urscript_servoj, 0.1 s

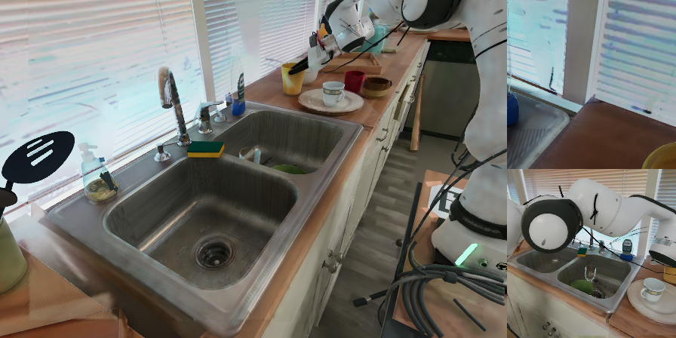R joints -42 39 0 -80 72 129 -70, 699 -437 116, 81 29 -52, 41 -90 14, 12. Camera 199 654 445, 45 -68 -58, -85 -53 -3
servoj([-0.7403, 0.6880, 0.0074, -1.3891, 1.2587, 2.2456, -1.2214])
rq_move(211)

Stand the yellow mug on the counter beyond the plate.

servoj([-0.7423, 0.6971, 0.0100, -1.3838, 1.2654, 2.2481, -1.2324])
rq_move(255)
